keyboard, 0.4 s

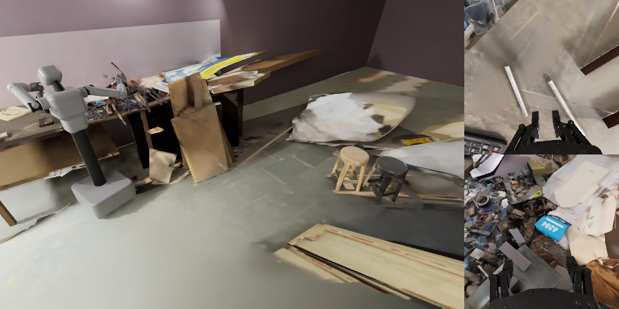R -1462 953 2660, -82 57 10, 14 1 99, 72. L -1922 1053 2286, -1 100 -1, 10 -1 -100, 18. Camera 1097, 0 57 82, 100 0 0

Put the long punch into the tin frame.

L> a8 f1 w15 q5
